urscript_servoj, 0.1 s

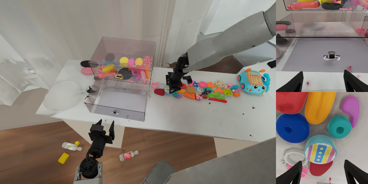R joints 56 -107 -7 102 121 24 -19, 409 -486 49, 12 14 -98, -77 64 0, 64. L joints -2 24 -36 -104 14 9 16, 482 -66 92, 58 -79 -20, -80 -59 0, 61. Torso joints -381. Base. Head -45 55. Camera 186 4 738, 41 -39 -82, -70 -71 0
servoj([0.9718, -1.8609, -0.1261, 1.7817, 2.1099, 0.4136, -0.3382]) # right
rq_move(74) # right
servoj([-0.0408, 0.4160, -0.6202, -1.8096, 0.2504, 0.1556, 0.2782]) # left
rq_move(82) # left
set_torso([-0.381])
set_base([0.000, 0.000, 0.0000])
set_head([-0.7822, 0.9629])

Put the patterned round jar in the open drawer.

servoj([0.9687, -1.9140, -0.0787, 1.7799, 2.0757, 0.3872, -0.3238]) # right
rq_move(70) # right
servoj([-0.0441, 0.4235, -0.6195, -1.8231, 0.2504, 0.1728, 0.2803]) # left
rq_move(77) # left
set_base([0.000, 0.000, -0.0002])
